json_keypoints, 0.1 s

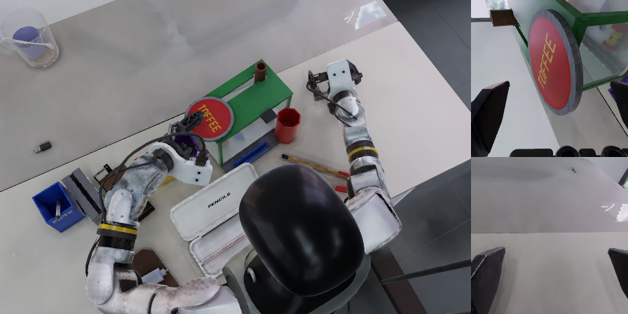R 380 -375 32, 89 -32 -32, -26 -94 21, 81. L 332 -1 144, 41 -79 -45, -22 40 -89, 81. Camera -51 124 968, 34 -19 -92, -49 -87 0
{"right": {"points": [272.4, -336.9, 69.9, 393.0, -327.5, 21.6, 366.3, -422.9, 42.4]}, "left": {"points": [282.0, 93.9, 198.5, 320.8, 19.2, 99.1, 342.6, -21.1, 189.3]}}

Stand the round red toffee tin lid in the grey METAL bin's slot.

{"right": {"points": [272.3, -337.0, 69.8, 393.0, -327.5, 21.6, 366.3, -422.9, 42.4]}, "left": {"points": [279.4, 97.3, 181.9, 325.7, 7.4, 100.0, 338.9, -17.5, 197.2]}}
